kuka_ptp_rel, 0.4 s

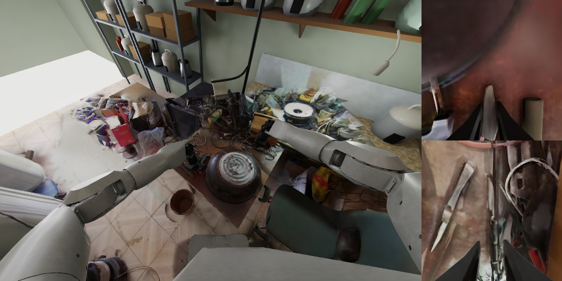R joints -60 -34 90 51 -25 -38 47, 695 -270 54, 5 9 -99, 87 -50 0, 26. L joints 43 37 -75 -71 -16 -12 69, 523 152 14, -23 -23 -94, -75 66 2, 18. Torso joints -128. Base. Head 0 54. Camera 159 62 837, 59 0 -80, 0 -100 -1

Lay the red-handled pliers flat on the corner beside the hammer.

R: PTP_REL {A1 0.38, A2 1.07, A3 0.05, A4 -2.18, A5 -0.06, A6 0.74, A7 0.05}
R: GRIP(20.9)
L: PTP_REL {A1 -0.04, A2 0.12, A3 -0.03, A4 -0.24, A5 -0.29, A6 0.09, A7 -0.34}
L: GRIP(29.6)
